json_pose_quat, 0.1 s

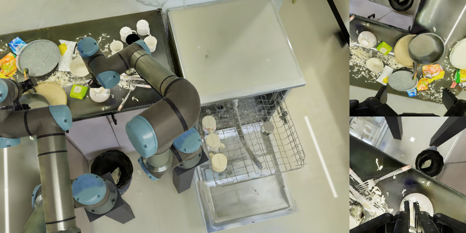R 411 -20 152, 0 0 -100, -20 98 0, 8. L 379 266 428, 48 0 -88, 0 100 0, 88. Camera -331 16 1489, 32 -17 -93, -47 -89 0
{"right": {"position": [0.411, -0.020, 0.152], "rotation": [0.002, 0.099, -0.995, 0.001], "gripper": 0.008}, "left": {"position": [0.379, 0.266, 0.428], "rotation": [0.248, 0.001, 0.969, 0.000], "gripper": 0.088}}

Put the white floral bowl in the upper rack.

{"right": {"position": [0.423, -0.014, 0.140], "rotation": [0.002, 0.008, -1.000, 0.000], "gripper": 0.019}}
